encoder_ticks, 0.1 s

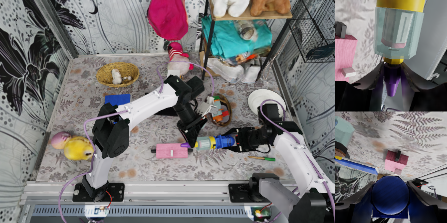R joints -2 59 37 -55 -30 83, 176 -196 102, 20 49 -85, -96 -8 -28, 42. L joints -50 121 108 -74 45 8, 159 -61 140, -50 -47 -73, -67 -33 67, 21. Camera -117 6 852, 50 3 -86, 1 -100 -3
2029,2717,2466,1419,1707,2996,42,1474,3422,3280,1205,2555,2144,21

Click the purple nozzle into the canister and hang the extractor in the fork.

2032,2716,2465,1416,1689,2997,0,1472,3430,3289,1220,2565,2146,0
